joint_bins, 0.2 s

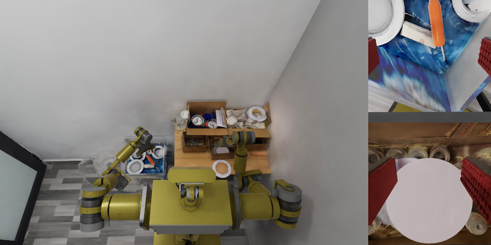R joints 138 -100 -94 -103 -10 131 3, 452 -238 46, 35 -1 -94, -2 -100 0, 57. L joints -118 -86 132 -79 -21 98 -71, 496 310 -175, 0 0 -100, 51 -86 0, 83. Camera -183 30 1258, 56 -1 -83, 0 -100 0

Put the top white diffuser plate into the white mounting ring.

128 128 128 128 128 128 128 247 128 128 128 128 128 128 128 254
